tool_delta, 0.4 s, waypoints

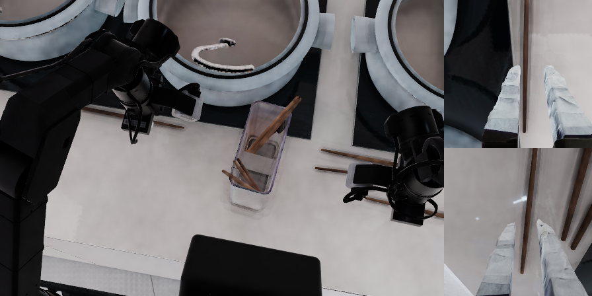R 311 829 182, 10 99 -1, 23 -2 97, 23. L -130 827 340, 7 99 7, -20 8 -98, 23. Camera 884, 0 95 32, 100 0 0

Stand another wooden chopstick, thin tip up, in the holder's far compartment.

R484503515502493499501 L485500514498493501501
